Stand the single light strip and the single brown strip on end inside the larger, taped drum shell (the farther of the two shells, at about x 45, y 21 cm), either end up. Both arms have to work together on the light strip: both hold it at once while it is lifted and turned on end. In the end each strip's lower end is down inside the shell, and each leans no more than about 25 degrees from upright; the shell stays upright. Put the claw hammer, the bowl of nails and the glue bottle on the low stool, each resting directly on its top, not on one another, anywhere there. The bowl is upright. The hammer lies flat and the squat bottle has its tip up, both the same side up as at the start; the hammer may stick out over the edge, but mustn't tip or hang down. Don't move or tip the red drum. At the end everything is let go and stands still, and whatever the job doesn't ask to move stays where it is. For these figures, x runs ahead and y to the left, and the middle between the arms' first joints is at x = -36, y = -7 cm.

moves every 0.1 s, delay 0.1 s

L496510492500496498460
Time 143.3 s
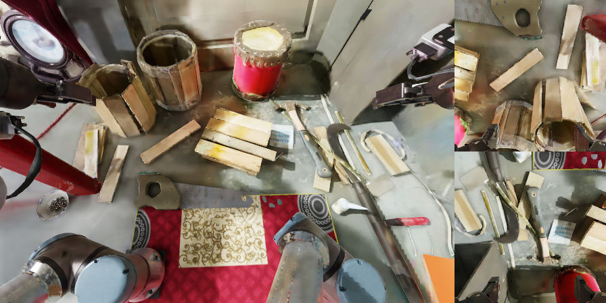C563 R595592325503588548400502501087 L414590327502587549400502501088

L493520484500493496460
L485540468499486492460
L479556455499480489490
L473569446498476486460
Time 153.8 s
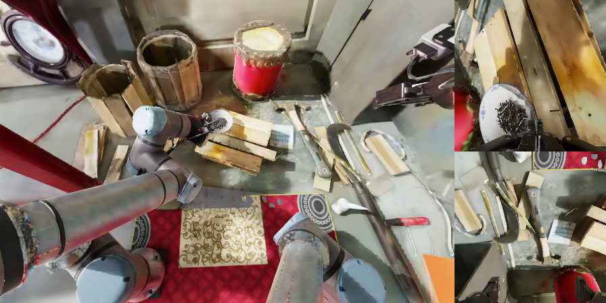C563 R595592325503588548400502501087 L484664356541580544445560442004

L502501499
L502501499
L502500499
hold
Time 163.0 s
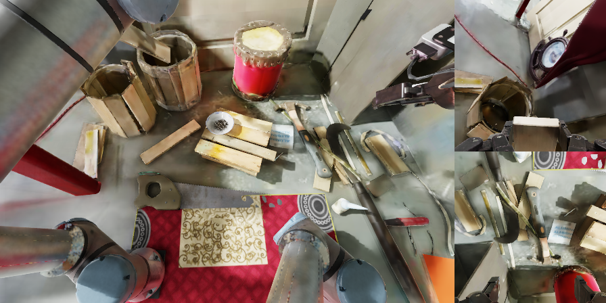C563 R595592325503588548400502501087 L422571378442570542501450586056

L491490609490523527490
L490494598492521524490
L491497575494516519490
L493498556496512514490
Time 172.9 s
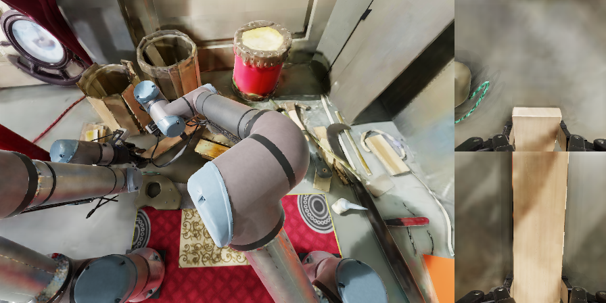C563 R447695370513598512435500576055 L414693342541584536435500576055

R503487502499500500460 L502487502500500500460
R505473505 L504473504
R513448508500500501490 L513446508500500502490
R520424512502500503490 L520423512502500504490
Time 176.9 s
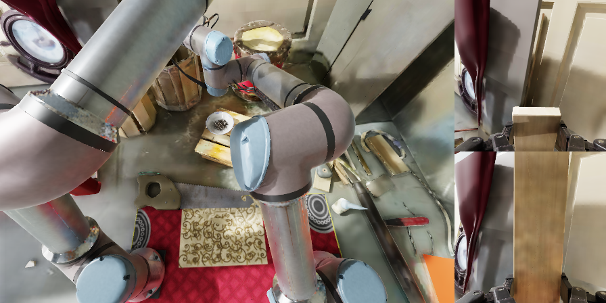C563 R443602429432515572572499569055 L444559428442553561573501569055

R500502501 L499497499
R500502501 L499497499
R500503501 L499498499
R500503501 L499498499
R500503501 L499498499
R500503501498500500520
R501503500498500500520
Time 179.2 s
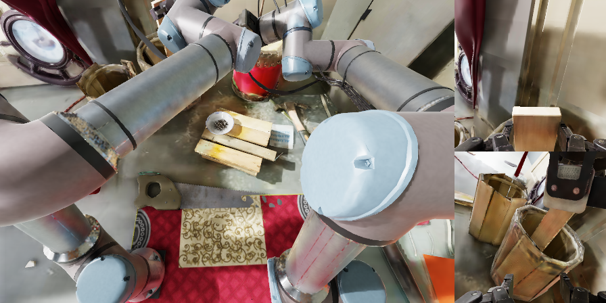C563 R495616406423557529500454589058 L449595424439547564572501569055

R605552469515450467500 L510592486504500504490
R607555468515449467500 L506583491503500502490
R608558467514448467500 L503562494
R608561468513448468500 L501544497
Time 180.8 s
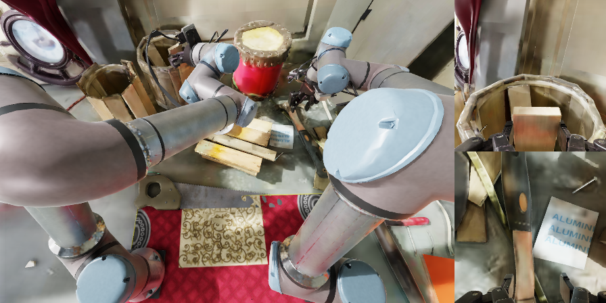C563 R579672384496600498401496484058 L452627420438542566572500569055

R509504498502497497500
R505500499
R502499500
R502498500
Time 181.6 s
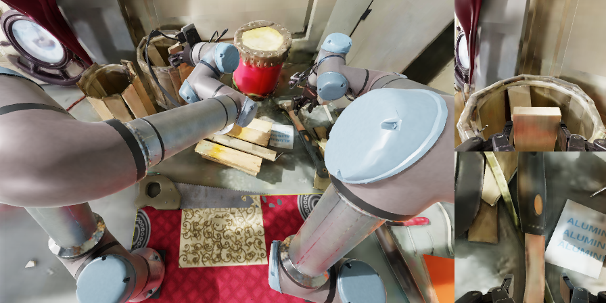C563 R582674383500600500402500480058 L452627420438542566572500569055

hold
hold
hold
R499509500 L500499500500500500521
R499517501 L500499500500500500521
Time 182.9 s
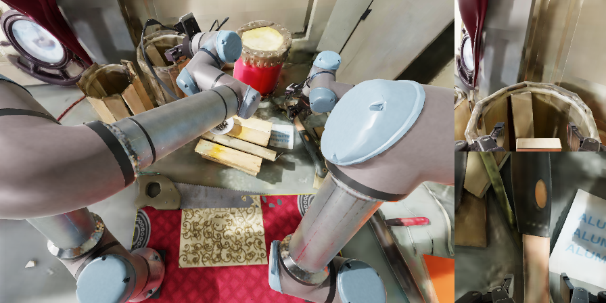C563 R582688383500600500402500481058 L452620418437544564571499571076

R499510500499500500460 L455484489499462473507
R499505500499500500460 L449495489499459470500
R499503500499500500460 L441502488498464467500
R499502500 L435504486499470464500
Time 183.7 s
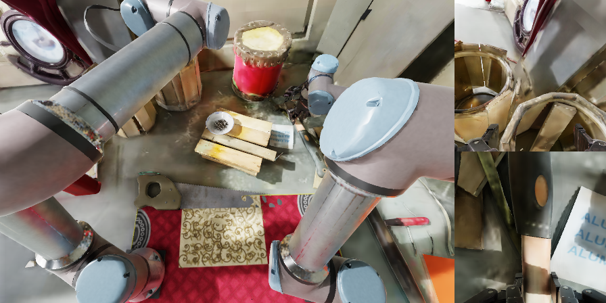C563 R581691383500600500402500481034 L429612413445575536529477593088

L489488488510548502500
L495488489511550505500
L498487488512551507500
L500487489512552508500
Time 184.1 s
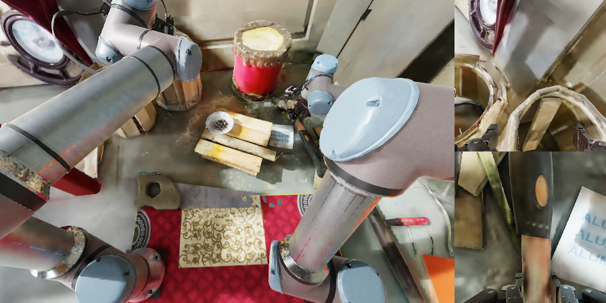C563 R581691383500600500402500480034 L426610411462574555556471578088

L501487488512552509500
L502487488512552509500
L503487488513552509500
L503487488513552509500
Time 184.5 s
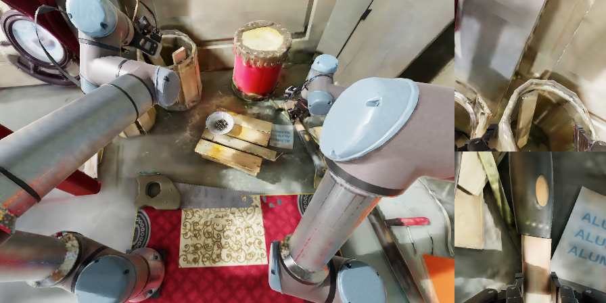C563 R581691383500600500402500480034 L426607408490566575587469539088

L503487488513552509500
L503487487513552509500
L503487487513552508500
L503488486512552508500
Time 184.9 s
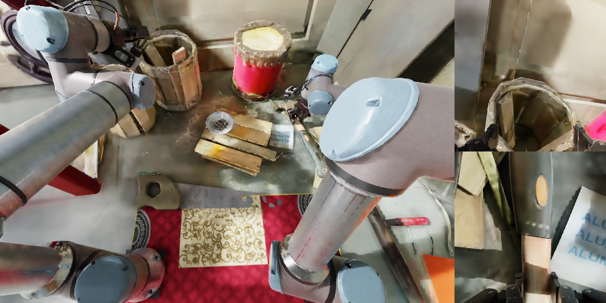C563 R581691383500600500402500480034 L427604405520558579596474495088

L503487486513552508500
L502487485513552508500
L499487483514551509500
L495487481514551509500
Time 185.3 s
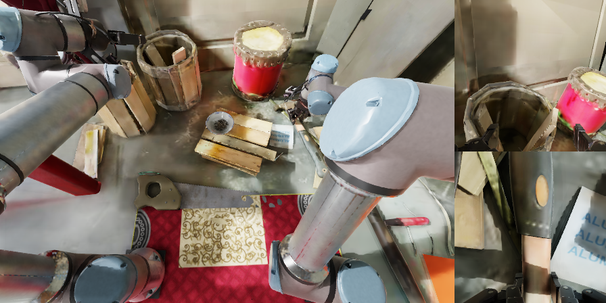C563 R581691383500600500402500480034 L429601402549553569586483452088

L483488478515531509500
L472490475516512508500
L466495478513488505500
L464499481510470503500
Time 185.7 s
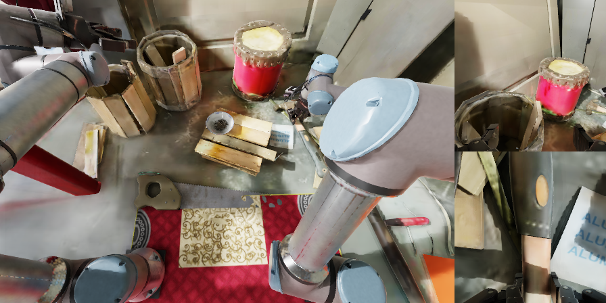C563 R581691383500600500402500480034 L425598397564550559569497428088

L465502485507458500500
L466503487506452497500
L470503489505454496500
L472502490505457496500
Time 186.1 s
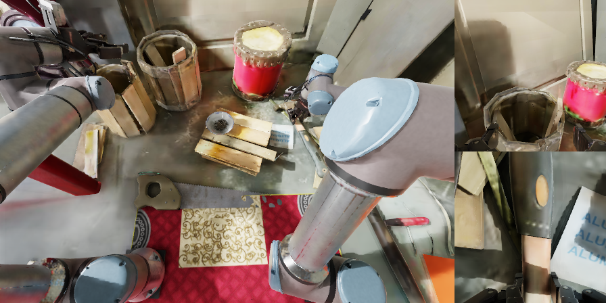C563 R581691383500600500402500480034 L417599394542547578587502451088

L478501491504467496500
L483501493503475497500
L489501495502484498500
L494501497501490499500
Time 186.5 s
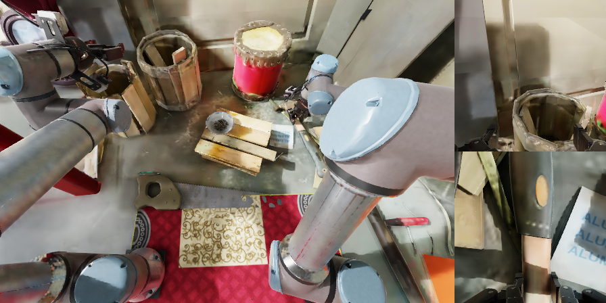C563 R581691383500600500402500480034 L412599392518543588598501479088

L497501498500495500500
L499501499
hold
hold
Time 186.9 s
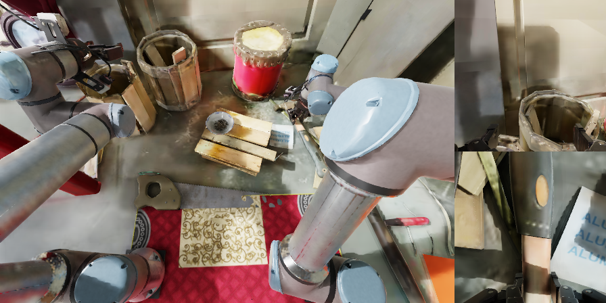C563 R581691383500600500402500480034 L410599391513542590599500485088

hold
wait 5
R500488500
R500476500
R498448498500501501490
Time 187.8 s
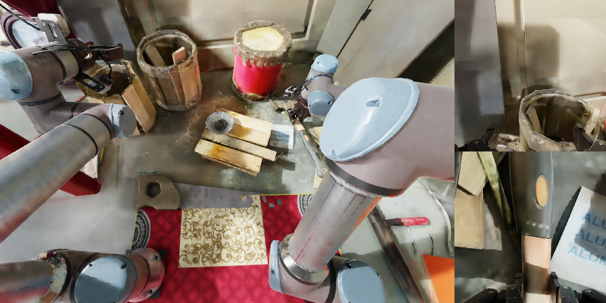C563 R581691383500600499402500480034 L411599391513543590599500485088

R496421499
R480411487501507500490
R465409476502512500490
R445423461502518500490
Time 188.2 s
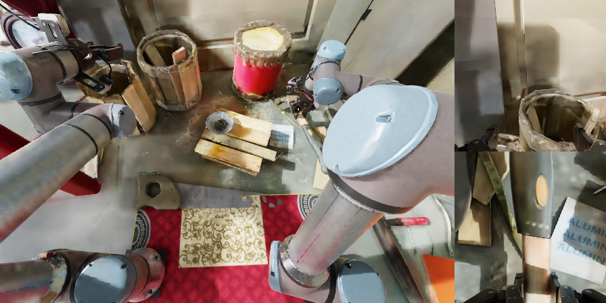C563 R580677382500600499402500482034 L411599391513543589599500485088

R430438450502523500490
R419455441502527500490
R412467436502529500490
R408477433502530500490
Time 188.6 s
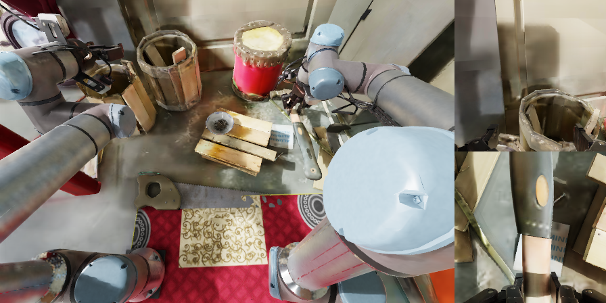C563 R564661372500600500400500499034 L410599391513543590599500485088

R407484432502531500490
R409498433502530500490
R411509434502530500490
R432526450502523500490
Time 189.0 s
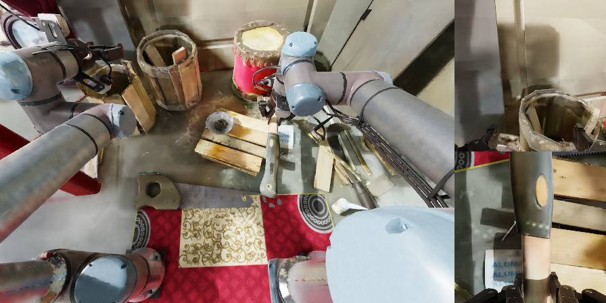C563 R542657356501600502403500524034 L410599391513543590599501485088

R453540464502516500490
R473538478501509500490
R486533488501505500490
R493523494
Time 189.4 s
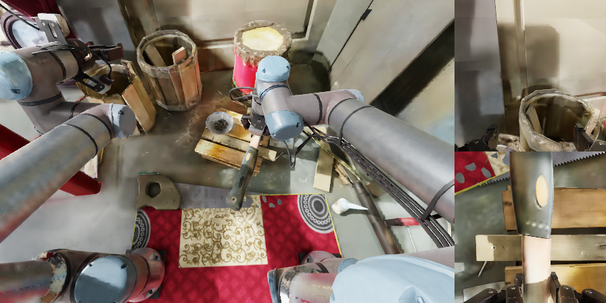C563 R528664346501600503408500539034 L410599391513543590599501485088

R497513497
R499507499
R500503499
hold
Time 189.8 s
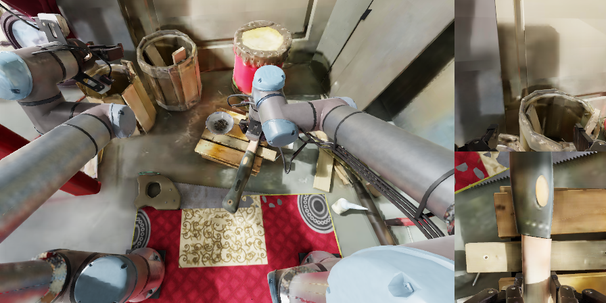C563 R527668345501600503408500540034 L410599391513543590599501485088

hold
hold
hold
hold
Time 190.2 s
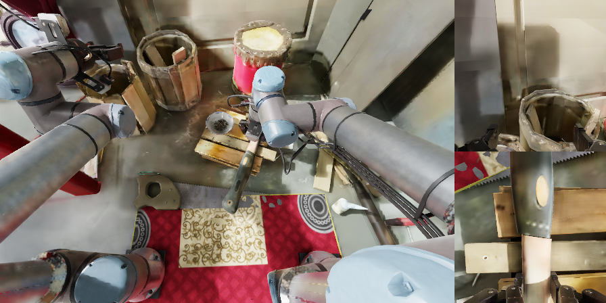C563 R527669345501600503408500540034 L410599391513543590599501485088

hold
R500499500500500500526
R500498500500500500526
R500484501500500500526
R500471501500500500526
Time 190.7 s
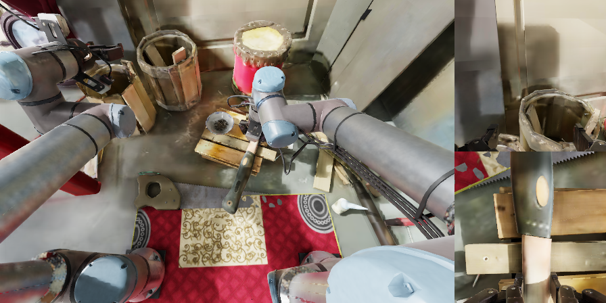C563 R527669345501600503408500540036 L410599391513543590599501485088

R510449494500495500522
R520432486500491500508
R542436470500481500492
R560445456500473500492
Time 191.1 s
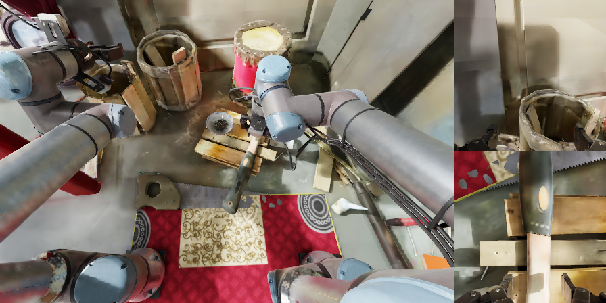C563 R529659344501600503407500537060 L410599391513543590599501485088

R575463445500466500492
R584479437499462500490
R589492433499459500500
R591501431499458500500
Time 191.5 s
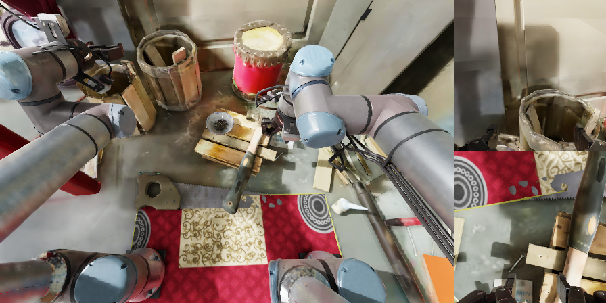C563 R546647332501600503401500513052 L410599391513543590599501485088

R592509430499458500500
R592514430499458500500
R591519430499458500500
R590523431500458500500
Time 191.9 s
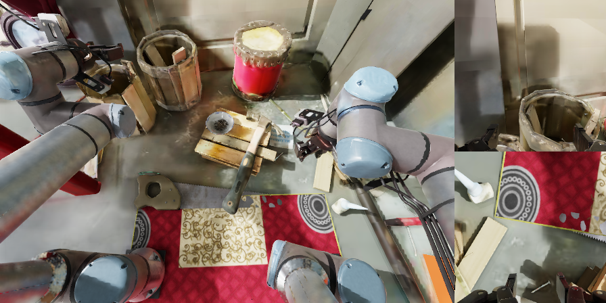C563 R569648315500600502402500478050 L410599391513543590599501485088

R589529431500458500500
R589534432500458500500
R581535438500462500500
R573535443499466500500
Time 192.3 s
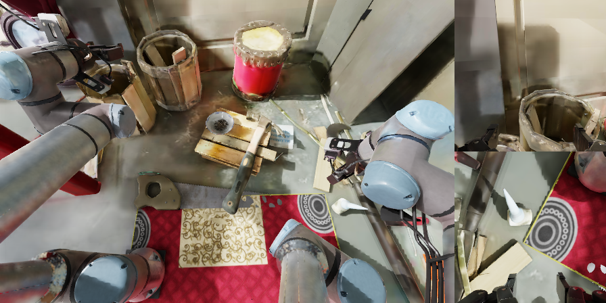C563 R587653301499600502413500451050 L410599391513543590599501485088

R558530455499473500500
R544524466499479500500
R528515478500487500500
R516509487500492500500
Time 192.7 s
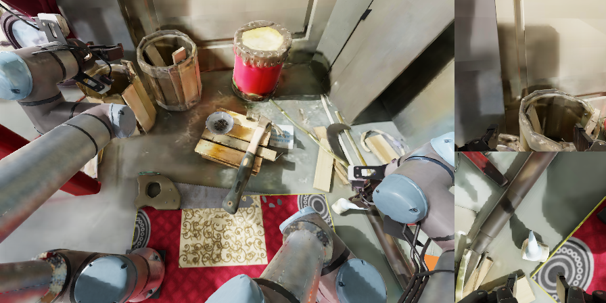C563 R605661288499600501430500429050 L410599391513543590599501485088

R508505493500496500500
R504503497
R502502499
hold
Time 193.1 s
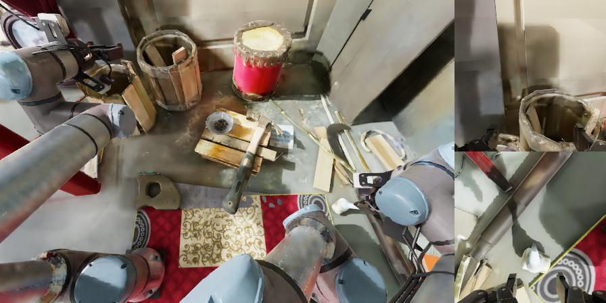C563 R608663286499600501433500426050 L410599391513543590599501485088

hold
hold
hold
hold
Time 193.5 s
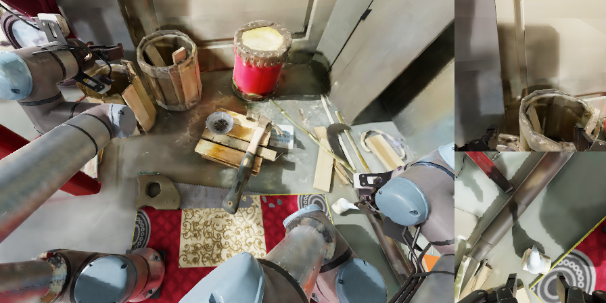C563 R608663286499600501433500425050 L410599391513543590599501485088

hold
R499509500
R499519500500499500500
R499534500500498500500
R499547500
R500552501500497500500
R499553500
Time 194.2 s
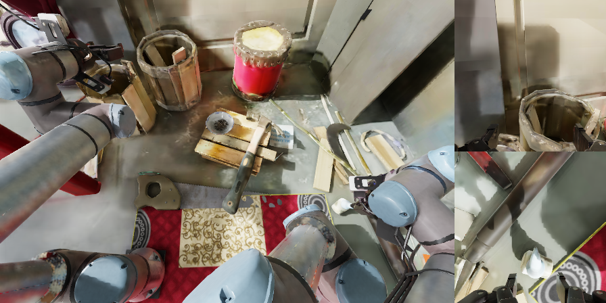C563 R608670286499600501434500425050 L410599391513543590599501485088

R499544500
R499535500
R499524500
R499515500
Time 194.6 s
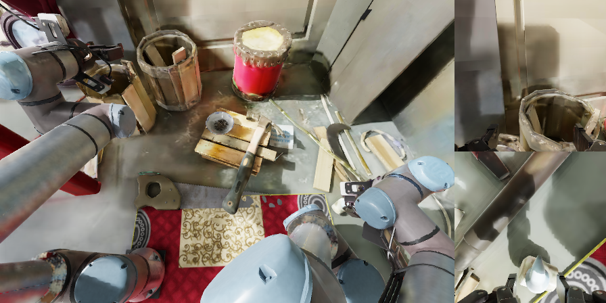C563 R608681286499600501435500424050 L410599391513543590599501485088

R500508500500499500460
R500504500500500500460
R500501500500500500460
hold
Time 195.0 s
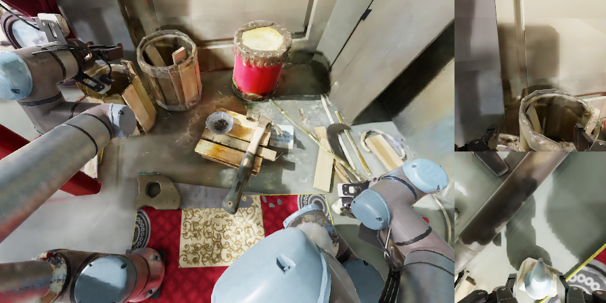C563 R608684286499600501436500423044 L410599391513543590599501485088

R500499500500500500461
R500499500500500500467
R500499500500500500467
R500487500500500500467
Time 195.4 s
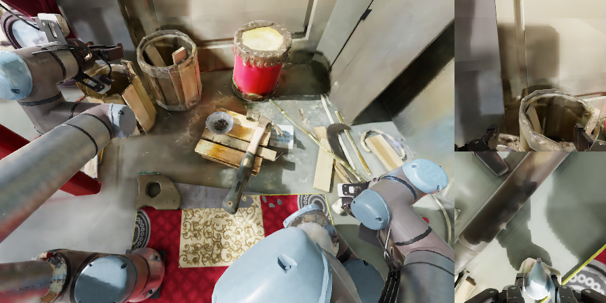C563 R608684286499600501436500423032 L410599391513543590599501485088

R500474500
R496447501
R494423503
R475414511
R457412519
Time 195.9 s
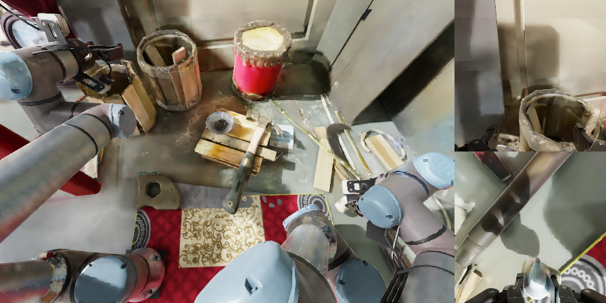C563 R607674286499600501436500423032 L410599391513543590599501485088

R435423527
R419434534
R409445538
R402453540
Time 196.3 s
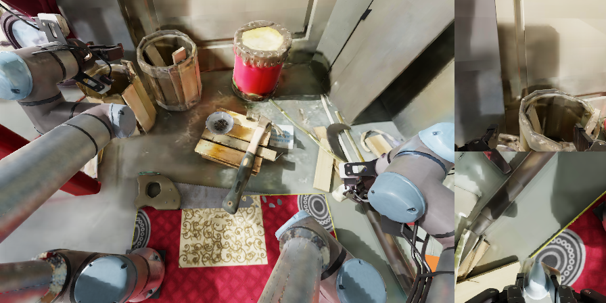C563 R597657291499600501436500423032 L410599391513543590599501485088

R399460542
R396464542
R395467543
R394469544
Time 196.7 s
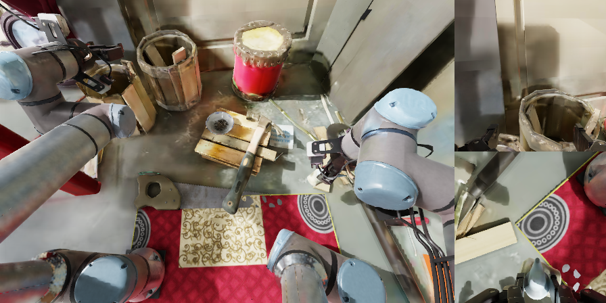C563 R571646303499600501436500423032 L410599391513543590599501485088

R393473544
R392477545
R392484545
R391491545
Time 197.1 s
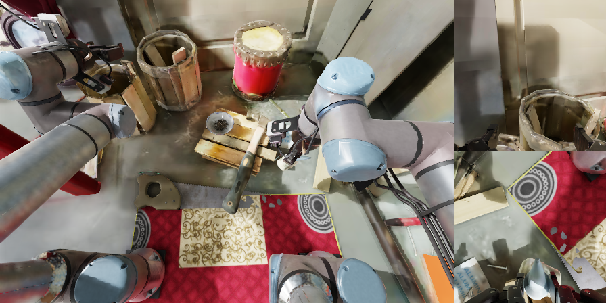C563 R549640313499600501436500423032 L410599391513543590599501485088

R392505545
R394516544
R401531541
R407542538
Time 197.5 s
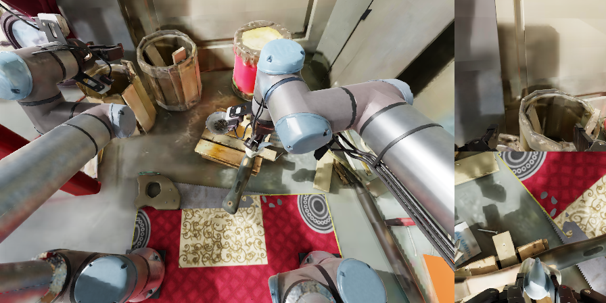C563 R521640325499600501436500423032 L410599391513543590599501485088

R430551528
R451556519
R471547511
R485536506
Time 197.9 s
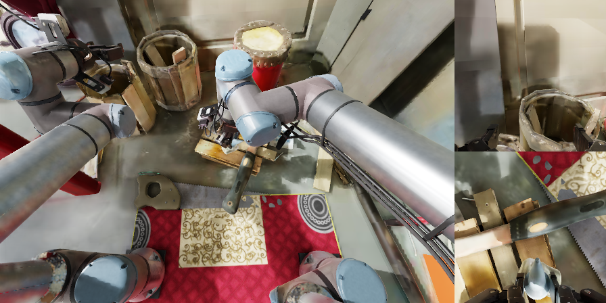C563 R503652333499600501436500423032 L410599391513543590599501485088

R493523502
R497513501
R499506500
R499502500
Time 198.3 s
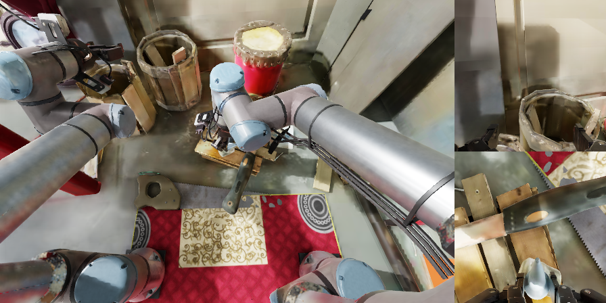C563 R500659334499600501436500423032 L410599391513543590599501485088

hold
hold
hold
hold
R500498500500500500520
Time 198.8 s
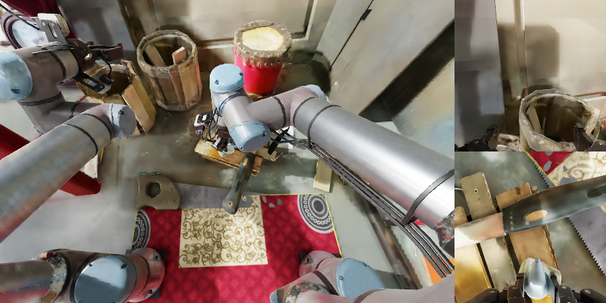C563 R500659334499600501436500423032 L410599391513543590599501485088

R500497500500500500520
R500497500500500500520
R500496500500500500520
R500486500501500501518
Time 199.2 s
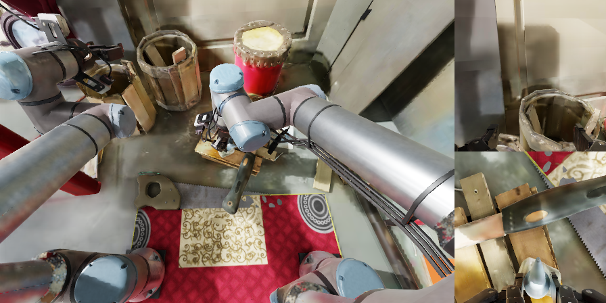C563 R500659334499600500436500423034 L410599391513543590599501485088

R500477500
R502454500
R503435500
R515423498500500500536
